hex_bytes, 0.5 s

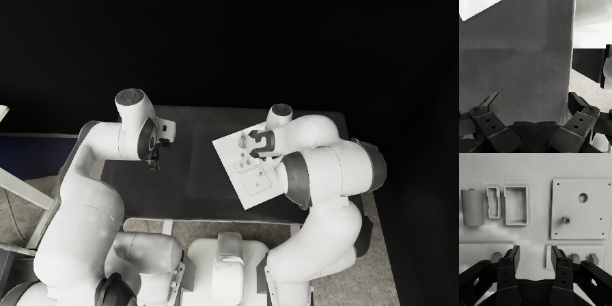R 185 1081 580, 0 100 -2, -91 -1 -40, 42. L -245 859 458, 0 100 1, -3 1 -100, 85. Camera 1177, 1 88 48, 100 -1 0

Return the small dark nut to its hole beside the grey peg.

8D69709DA80180B80582D800800800800800800001
